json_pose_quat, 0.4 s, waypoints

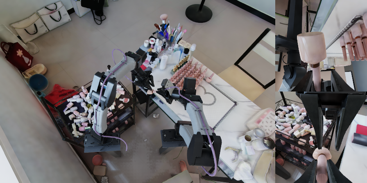R 226 -117 274, 46 78 -42, 87 -50 4, 11. L 262 -80 261, -36 -58 -73, 82 -57 6, 22. Camera -176 21 1067, 46 -2 -89, -6 -100 -1
{"right": {"position": [0.226, -0.117, 0.274], "rotation": [0.256, -0.724, -0.432, -0.474], "gripper": 0.011}, "left": {"position": [0.262, -0.080, 0.261], "rotation": [0.193, 0.829, 0.420, -0.315], "gripper": 0.022}}

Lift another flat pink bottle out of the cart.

{"right": {"position": [0.226, -0.162, 0.327], "rotation": [0.205, -0.807, -0.320, -0.451], "gripper": 0.000}, "left": {"position": [0.272, -0.016, 0.224], "rotation": [0.135, 0.886, 0.362, -0.256]}}
